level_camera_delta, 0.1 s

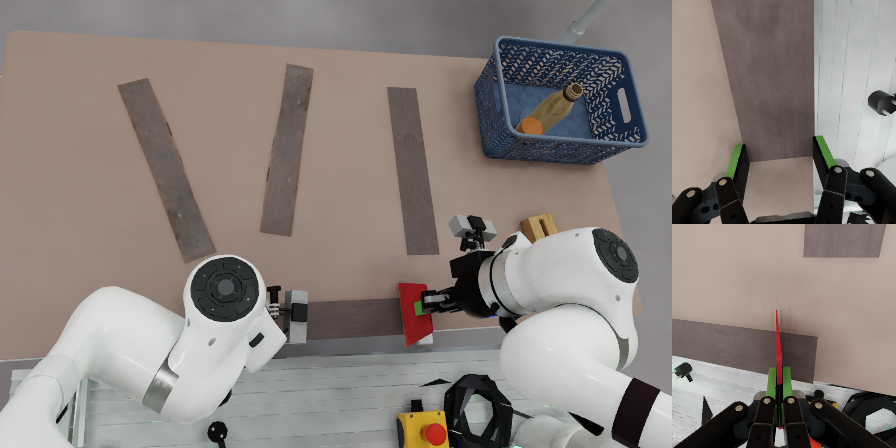R 318 799 136, -31 95 -3, 94 32 9, 4. L -9 850 106, 0 100 1, 8 1 -100, 64. Camera 857, 19 93 32, 98 -20 0

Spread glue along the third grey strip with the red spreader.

R484480497499499504496 L500500500500500500460
